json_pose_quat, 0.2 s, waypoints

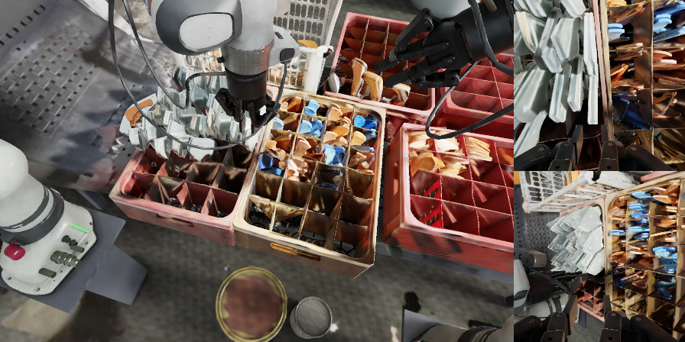R 353 -171 391, 0 71 -71, 0 -71 -71, 32. L 300 67 226, 0 0 -100, -5 -100 0, 24. Camera -98 -78 718, 51 16 -85, 30 -95 0
{"right": {"position": [0.353, -0.171, 0.391], "rotation": [0.382, -0.924, 0.001, -0.001], "gripper": 0.032}, "left": {"position": [0.300, 0.067, 0.226], "rotation": [0.000, -1.000, 0.026, 0.002], "gripper": 0.024}}

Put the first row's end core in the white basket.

{"left": {"position": [0.301, 0.068, 0.219], "rotation": [0.000, -1.000, 0.025, 0.000]}}
